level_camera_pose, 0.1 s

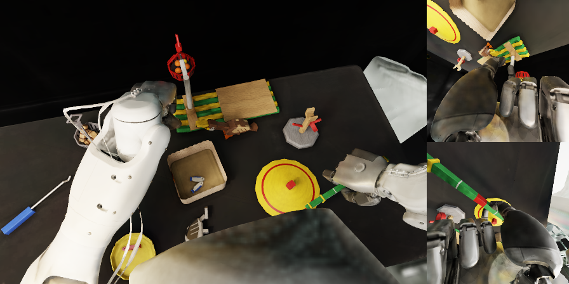R 308 701 201, 16 98 9, 48 0 -88, 11, tips -49 -81 196, -47 -99 196, -28 -75 100, -8 -78 94, 10 -86 82. L -91 621 355, 13 99 10, -32 -5 94, 14, tips -44 84 192, -43 106 192, -26 77 97, -6 80 93, 13 86 84. Camera 788, 0 91 42, 100 0 0
R577675300516598509548500412011t500500500i500500500m500500500r500500500l500500500 L477655339513599510468495594014t500500500i500500500m500500500r500500500l500500500

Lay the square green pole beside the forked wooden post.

R577676301516598509548501412000 L477655339512599510468494594016i500499500
